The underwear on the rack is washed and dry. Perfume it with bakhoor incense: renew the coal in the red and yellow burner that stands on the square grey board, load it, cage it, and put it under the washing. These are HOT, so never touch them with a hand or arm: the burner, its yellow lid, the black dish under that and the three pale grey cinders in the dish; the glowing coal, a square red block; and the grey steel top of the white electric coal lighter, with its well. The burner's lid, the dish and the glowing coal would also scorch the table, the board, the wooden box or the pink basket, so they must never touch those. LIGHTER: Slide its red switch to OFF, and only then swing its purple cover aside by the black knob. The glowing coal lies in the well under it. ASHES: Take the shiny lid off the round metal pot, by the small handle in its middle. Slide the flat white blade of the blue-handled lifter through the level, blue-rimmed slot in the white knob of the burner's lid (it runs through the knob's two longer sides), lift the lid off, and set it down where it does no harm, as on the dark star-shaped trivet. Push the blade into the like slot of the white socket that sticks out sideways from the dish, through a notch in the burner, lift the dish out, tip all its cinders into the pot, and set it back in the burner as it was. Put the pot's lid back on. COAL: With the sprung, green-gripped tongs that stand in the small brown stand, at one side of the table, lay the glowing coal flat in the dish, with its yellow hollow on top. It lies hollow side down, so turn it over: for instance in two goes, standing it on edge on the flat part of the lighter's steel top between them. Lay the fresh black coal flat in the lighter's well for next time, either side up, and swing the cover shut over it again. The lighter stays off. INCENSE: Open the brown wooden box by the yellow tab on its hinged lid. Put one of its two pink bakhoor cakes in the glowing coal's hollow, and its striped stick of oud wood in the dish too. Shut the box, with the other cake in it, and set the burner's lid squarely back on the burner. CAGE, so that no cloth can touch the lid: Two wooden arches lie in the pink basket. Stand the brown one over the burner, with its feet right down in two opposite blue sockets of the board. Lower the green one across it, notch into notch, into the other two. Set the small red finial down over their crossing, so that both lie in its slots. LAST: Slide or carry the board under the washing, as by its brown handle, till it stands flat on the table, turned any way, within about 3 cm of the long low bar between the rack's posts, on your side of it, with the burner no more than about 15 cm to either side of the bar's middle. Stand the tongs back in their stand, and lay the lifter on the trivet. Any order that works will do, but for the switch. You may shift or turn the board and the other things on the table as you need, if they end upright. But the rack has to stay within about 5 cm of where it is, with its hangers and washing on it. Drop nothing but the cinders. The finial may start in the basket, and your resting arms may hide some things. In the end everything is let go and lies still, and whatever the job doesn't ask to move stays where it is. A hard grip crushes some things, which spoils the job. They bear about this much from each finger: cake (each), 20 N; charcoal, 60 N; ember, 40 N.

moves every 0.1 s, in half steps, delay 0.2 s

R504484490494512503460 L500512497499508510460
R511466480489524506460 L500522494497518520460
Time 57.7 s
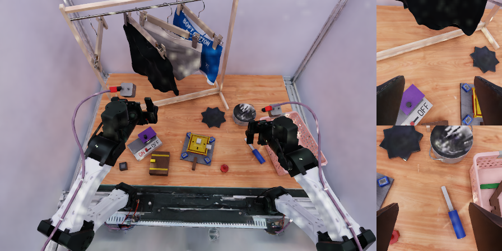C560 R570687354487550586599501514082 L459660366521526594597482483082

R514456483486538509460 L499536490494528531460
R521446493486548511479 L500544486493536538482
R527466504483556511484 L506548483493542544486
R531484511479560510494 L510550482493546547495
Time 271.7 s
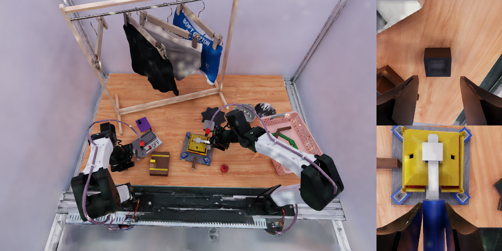C560 R524716353429567524521488597025 L422734333517598504522501402052

R503528506 L501524504
R503528506 L501522504
R503522506 L500516506
R503516506 L499512504
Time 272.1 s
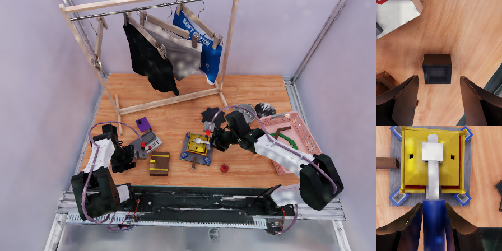C560 R524718353429566524520487597025 L423736333517598505522501402052

R503514506 L499508504
R504514504 L499508501
R504514504 L500508500
R504514501 L500508500
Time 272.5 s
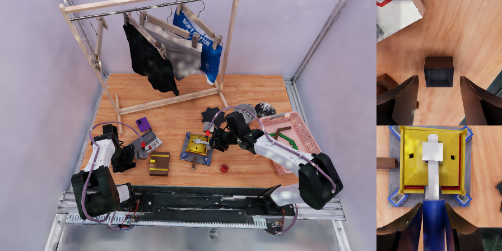C560 R524719353429566524521487597025 L423736334517598505522502403052

R503510500 L500506500
R501504499
R501504499
R503504497
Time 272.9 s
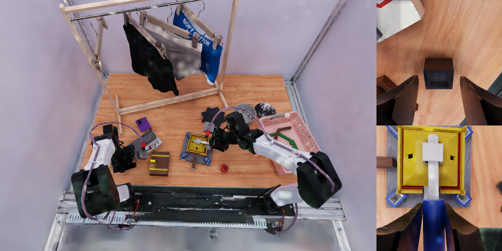C560 R524720354429566524521487597025 L423737334517598505523501403052

R503504497
R503502500
R501504499
R514504494 L500500497499502499460
R527504490497500497490 L500500497499502499460
R538504487 L499500499499502499460
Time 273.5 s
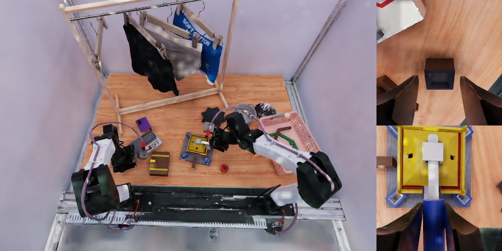C560 R524720354429566524521488597025 L422737334517598505523501403042

R544498484 L499500499499500499468
R548498480 L500500500500500500468
R549498479 L499500499500500500468
R548500477
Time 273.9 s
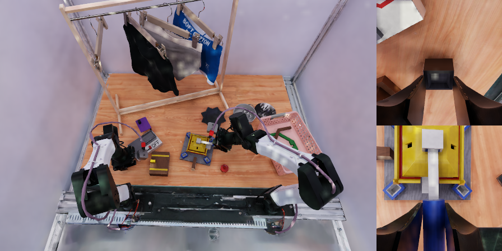C560 R531721353429566524522488597025 L423737334517598505523501403033

R548502474496496496490
R556504463487498493490 L501472499
R565504455480500489490 L501444499
R579506452472506486490 L506430506500490500490
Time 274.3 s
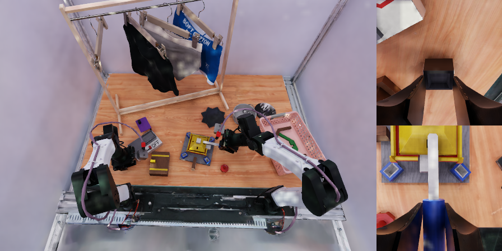C560 R539722352431568524523489597025 L423737333517598504523500403033

R589506453467510485490 L507424518503480500490
R576502460470508487490 L511442514500476500490
R566496490473514487490 L517456514499466499490
R558494518477520489490 L520464517497458500490
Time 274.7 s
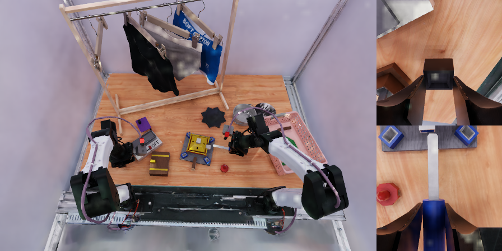C560 R552725348438576520531500595025 L423728336517598506529501404033

R542494525482518490490 L517470517500462500490
R527500544487520493490 L516472521500460500490
R511500557492522494490 L513474521501460501490
R504502578496528496490 L513472527501458501490
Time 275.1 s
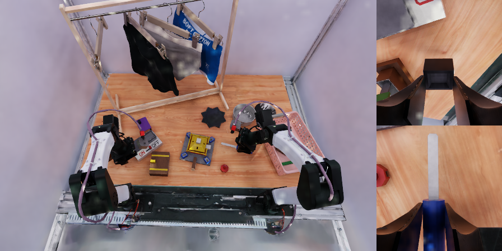C560 R558726353442579519539507592025 L426726337517598507544499410033

R493500595503532497490 L514472531503458503490
R483496602508532500490 L513472533503456503490
R473492603511530503490 L510474533504456504490
R462490606514526506490 L507474535506454506490
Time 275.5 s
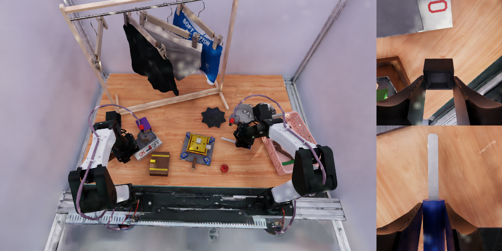C560 R557729364445580524550508586025 L429724340517598508558497419033

R454488603517524506490 L507474538507454507490
R451486603518522507490 L509474540507456507490
R446484602520522508490 L507474541507456507490
R445480603521522510490 L507476544507456507490
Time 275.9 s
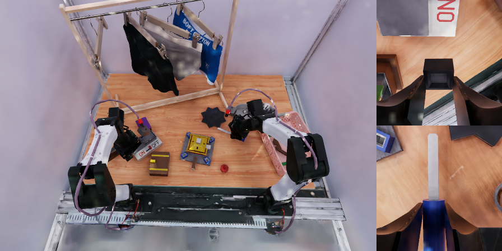C560 R552731375445577532556506582025 L431722342515598508571495430033

R444478602523520511490 L507476544510456507490
R444478596523518511490 L510476549510450507490
R444478593523516511490 L513476552511446508490
R459476572518514507490 L514476557511440508490
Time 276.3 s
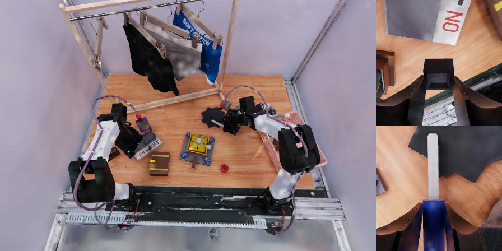C560 R543734387444572541562503578025 L433721345512599509584495446033

R473472552516510504490 L514478559511438508490
R476472547511508503490 L514478559511436508490
R469476551510508501490 L516480561513436507490
R458484557510506501490 L516482561513436507490
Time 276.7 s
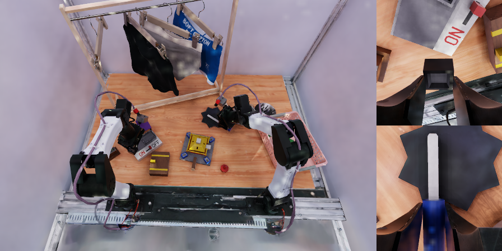C560 R540734393444569545564502577025 L437720350508599510595496469033

R452490554508506500490 L517482559513436507490
R458492545507506501490 L517484562513434507490
R468490541507506501490 L517484562514434508490
R477494534506506500490 L517486562514434508490
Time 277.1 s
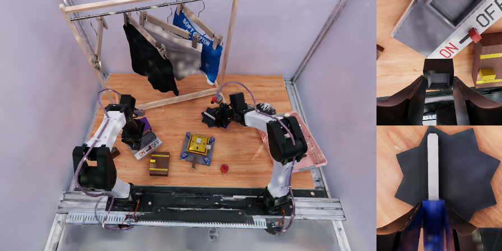C560 R534736398443569546564502577025 L440720355504599511600497496033

R483500528506506500490 L517488562514436508490
R487500521504506499490 L517490562514436508490
R490500516503506497490 L517492562514436508490
R492500511501506496490 L516492561514438508490
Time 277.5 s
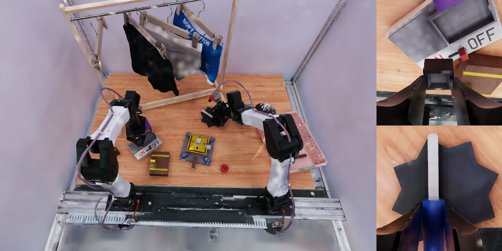C560 R533736401443567547564501577025 L443720360499600510597499524033

R493502510501506496490 L514492559514442508490
R493502510 L511492554514450508490
R493500510 L507492547514458508490
R494502508 L506492542514464508490
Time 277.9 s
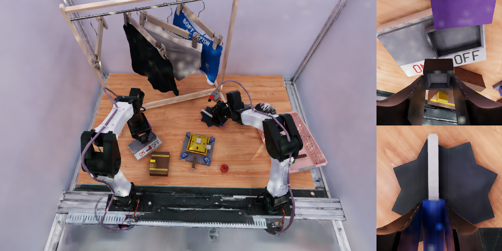C560 R532736401443567548565500576025 L446722364496600509590500544033

R496502504 L504494541514468508490
L504494544514470508490
L504494544514472508490
L501490541516480510490
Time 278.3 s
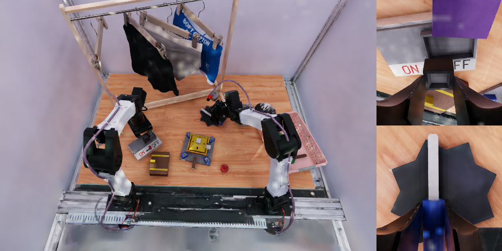C560 R532736402445567550566499575025 L448723366494600507582501558033

L500488537516486510490
L497484534517490508490
L496484533516494507490
L496484533514494508490
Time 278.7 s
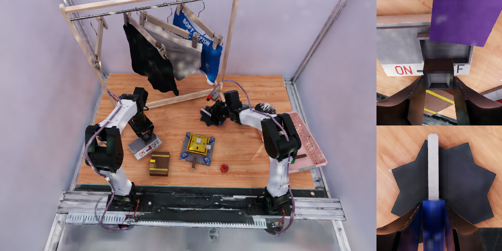C560 R532736402445567550566499575025 L448724367493600507578501562033

L494484531514496508490
L496486527513496507490
L496492518508498506490
L497496508
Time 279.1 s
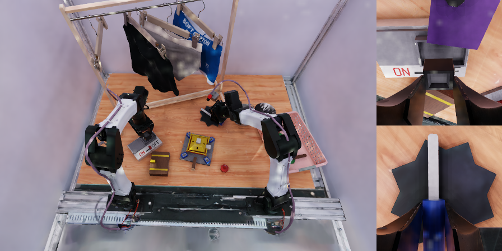C560 R532736402445567550566499575025 L448722370491599511577500563033

L499498504
hold
hold
hold
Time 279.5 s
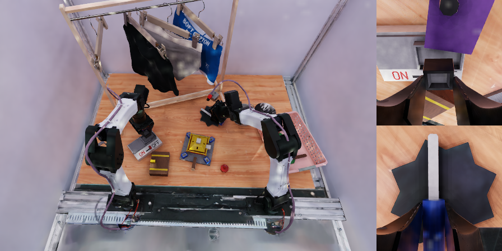C560 R532736402445567550566499575025 L447722371489598513577500564033

hold
R501500499499498501520 L500498500
R501500499499498501520 L499498504497502497490
R501500499500498500519 L499498504
hold
L497516494
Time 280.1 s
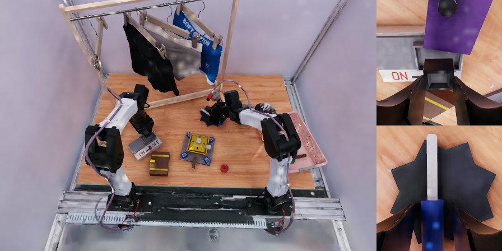C560 R531736402445567550566499575044 L448721372489598514577500564033

L497528494
R516490484 L497534494
R528480472 L497538492
R542472457 L496540487
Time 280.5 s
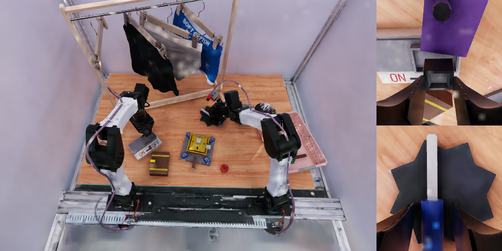C560 R531736402445567549566499575044 L448722373489598514577500564033

R556462446 L496542487
R561456448 L496532490
R555450453 L496524490
R535458467507498501500 L496518490
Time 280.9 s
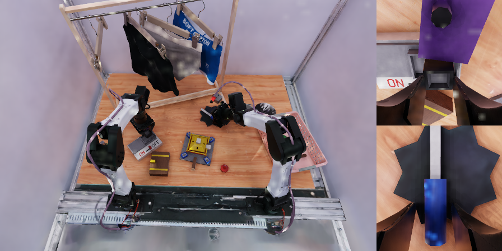C560 R539734395445569548566501575044 L448726373489598514577500564033

R520472480 L494518489
R523456483510498501500 L496518487
R535438479517500503500 L496516487
R544422476523500503500 L497514489
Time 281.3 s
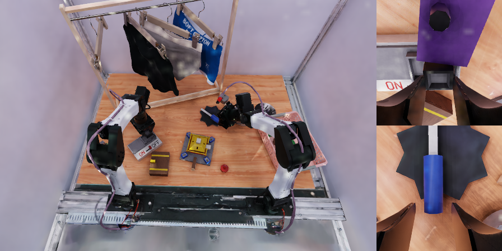C560 R542731393445568548566500575044 L448726373489598514577499563033

R552406482527504504500 L499508493
R555408487527506504500 L499508493
R561418484525508503500 L499508493
R549442484520506503500 L499508493
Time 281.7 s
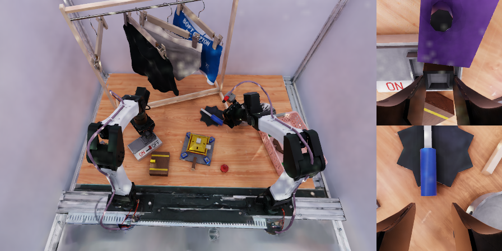C560 R549719391445562556568494573044 L448727372490599514578499563033

R554446486517510503484 L499508493
R559446489517516506484 L499508493
R571440491518522507488 L499508493
R579438494517534511500 L499508493
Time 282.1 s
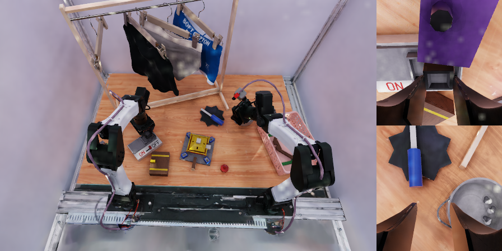C560 R559710390449556565573489567029 L448727372490599514578499563033

R581438501517542514500 L499508493
R576454508511550517500 L499508493
R578464515510556518500 L499508493
R572476521507560518500 L499508493
